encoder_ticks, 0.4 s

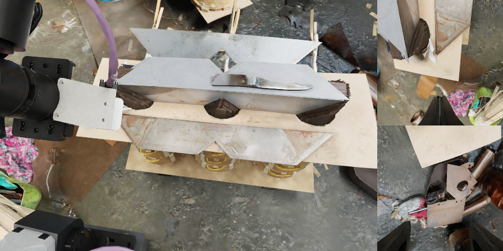R joints -23 68 67 -73 0 -97, 214 -319 197, 25 -10 -96, 93 -25 27, 53. L joints -4 58 58 -70 -1 87, 208 221 187, 34 0 -94, -94 0 -34, 0. Camera 48 -4 542, 38 13 -92, 14 -99 -8
1790,2821,2806,1216,2049,941,53,2007,2713,2706,1252,2035,3036,0

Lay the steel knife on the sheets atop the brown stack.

done
